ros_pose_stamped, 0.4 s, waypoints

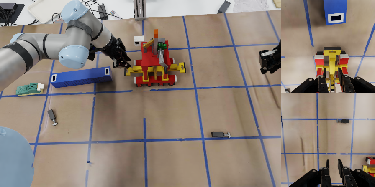R 472 -402 290, 0 0 -100, -1 100 0, 23. L 627 61 139, 1 -41 -91, 100 0 1, 31. Camera 178 -25 797, 41 4 -91, -2 -100 -6
right_pose: {position: {x: 0.4715, y: -0.4023, z: 0.2905}, orientation: {x: -0.004, y: 1.000, z: 0.000, w: 0.002}}
right_gripper: {position: 0.0234}
left_pose: {position: {x: 0.6266, y: 0.0614, z: 0.1389}, orientation: {x: 0.692, y: 0.690, z: -0.146, w: 0.154}}
left_gripper: {position: 0.0311}

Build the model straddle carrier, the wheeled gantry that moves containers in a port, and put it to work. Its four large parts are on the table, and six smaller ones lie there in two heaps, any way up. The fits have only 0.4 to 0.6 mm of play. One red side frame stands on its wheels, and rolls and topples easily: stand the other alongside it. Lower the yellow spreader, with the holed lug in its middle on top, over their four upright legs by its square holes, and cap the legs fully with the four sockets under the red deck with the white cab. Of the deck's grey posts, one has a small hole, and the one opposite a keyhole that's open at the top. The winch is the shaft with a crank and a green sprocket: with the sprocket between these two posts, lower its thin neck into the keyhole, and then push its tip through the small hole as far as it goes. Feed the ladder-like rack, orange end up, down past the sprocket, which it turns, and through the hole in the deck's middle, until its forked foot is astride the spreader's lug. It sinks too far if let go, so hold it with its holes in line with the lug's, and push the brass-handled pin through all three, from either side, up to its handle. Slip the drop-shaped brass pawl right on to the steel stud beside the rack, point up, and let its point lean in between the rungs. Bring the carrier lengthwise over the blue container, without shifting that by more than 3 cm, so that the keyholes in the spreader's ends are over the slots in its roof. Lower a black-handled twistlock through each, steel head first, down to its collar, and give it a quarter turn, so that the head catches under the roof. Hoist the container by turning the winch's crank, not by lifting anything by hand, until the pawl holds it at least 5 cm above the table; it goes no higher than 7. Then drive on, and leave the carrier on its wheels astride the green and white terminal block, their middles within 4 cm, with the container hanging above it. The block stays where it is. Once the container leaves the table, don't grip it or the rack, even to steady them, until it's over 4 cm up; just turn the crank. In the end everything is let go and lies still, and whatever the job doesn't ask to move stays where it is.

right_pose: {position: {x: 0.4716, y: -0.4024, z: 0.2905}, orientation: {x: -0.004, y: 1.000, z: 0.000, w: 0.002}}
right_gripper: {position: 0.0232}
left_pose: {position: {x: 0.6321, y: 0.0609, z: 0.1345}, orientation: {x: 0.688, y: 0.693, z: -0.149, w: 0.156}}
left_gripper: {position: 0.0314}
